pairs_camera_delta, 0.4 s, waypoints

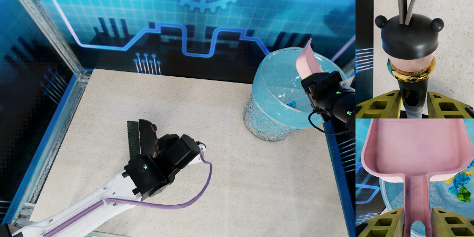R 348 -80 509, 8 -40 91, 59 75 28, 24. L -17 82 626, 9 -26 96, 11 96 25, 23. Camera 763, -1 -45 -89

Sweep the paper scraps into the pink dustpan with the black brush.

R: position x=-20 y=+9 z=-24 rotation rx=+1.1 ry=+9.4 rz=-23.1 grip=-24 | L: position x=-2 y=+8 z=-4 rotation rx=-1.1 ry=-0.5 rz=+5.1 grip=-23
